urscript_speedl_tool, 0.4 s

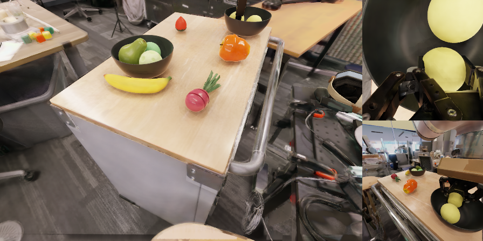R 218 259 745, 1 100 -1, -25 0 -97, 50. Camera 294, 0 75 66, 100 1 0

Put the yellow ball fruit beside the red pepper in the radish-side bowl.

speedl(in_tool([0.000, 0.000, 0.000, 0.00, 0.00, 0.00]), a=5)
rq_move(227)
